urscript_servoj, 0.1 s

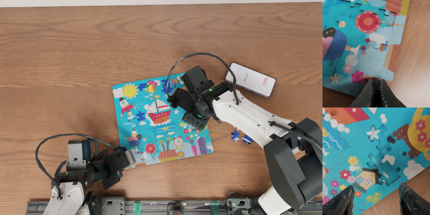R joints 32 102 61 -39 -2 -29, 288 -64 59, 13 12 -98, 87 -49 5, 50. L joints 2 55 4 -21 38 61, 138 157 20, 28 -60 -75, -90 -43 1, 0. Camera 27 30 890, 33 1 -95, 0 -100 -2
servoj([0.5648, 1.7839, 1.0725, -0.6854, -0.0427, -0.5081]) # right
rq_move(119) # right
servoj([0.0382, 0.9557, 0.0756, -0.3741, 0.6676, 1.0623]) # left
rq_move(255) # left

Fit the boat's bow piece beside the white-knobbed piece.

servoj([0.4638, 1.6669, 0.9830, -0.6688, -0.0319, -0.4497]) # right
rq_move(117) # right
servoj([0.0390, 0.9637, 0.0604, -0.4017, 0.6252, 1.0685]) # left
